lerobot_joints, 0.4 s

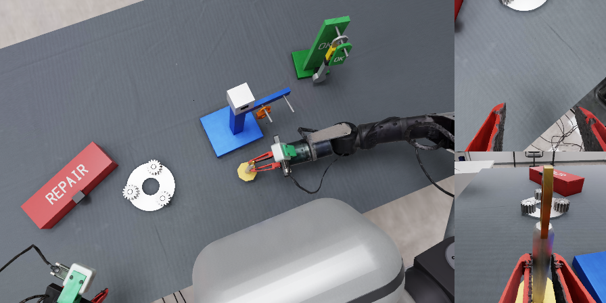R joints -2 124 -61 -100 11 55, 314 -84 107, 16 96 -21, 99 -16 1, 12. L joints -35 75 -20 10 64 -10, 195 344 204, 26 -27 -93, -72 -70 1, 53. Camera 204 34 919, 21 -9 -97, -39 -92 0
{"right_j1.pos": -2.2, "right_j2.pos": 123.6, "right_j3.pos": -60.6, "right_j4.pos": -99.7, "right_j5.pos": 11.3, "right_j6.pos": 55.4, "right_grip.pos": 13, "left_j1.pos": -35.1, "left_j2.pos": 74.8, "left_j3.pos": -20.1, "left_j4.pos": 10.1, "left_j5.pos": 63.8, "left_j6.pos": -10.4, "left_grip.pos": 53}

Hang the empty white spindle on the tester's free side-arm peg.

{"right_j1.pos": 4.9, "right_j2.pos": 115.3, "right_j3.pos": -71.2, "right_j4.pos": -101.6, "right_j5.pos": 31.5, "right_j6.pos": 62.8, "right_grip.pos": 0, "left_j1.pos": -35.1, "left_j2.pos": 74.8, "left_j3.pos": -20.1, "left_j4.pos": 10.1, "left_j5.pos": 63.8, "left_j6.pos": -10.4, "left_grip.pos": 54}
